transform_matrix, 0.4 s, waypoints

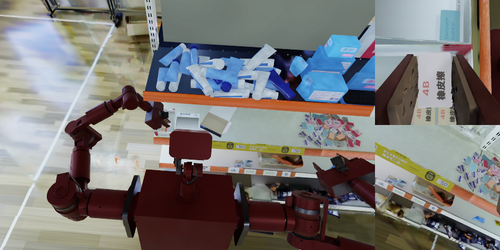R 180 -479 337, 77 1 -64, 31 -88 36, 74. L 465 130 80, 3 -54 -84, -100 -5 0, 18. Camera -167 -1 1029, 55 2 -83, 7 -100 2
right matrix: 0.561 0.313 0.766 0.180 0.479 -0.878 0.008 -0.479 0.675 0.363 -0.643 0.337; gripper: 0.074
left matrix: 0.037 -0.999 0.026 0.465 -0.837 -0.045 -0.545 0.130 0.545 -0.001 -0.838 0.080; gripper: 0.018

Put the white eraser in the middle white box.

right matrix: 0.560 0.313 0.767 0.180 0.479 -0.878 0.008 -0.479 0.676 0.363 -0.642 0.337
left matrix: 0.172 -0.974 0.151 0.499 -0.634 -0.226 -0.739 0.047 0.754 0.032 -0.656 0.088; gripper: 0.005
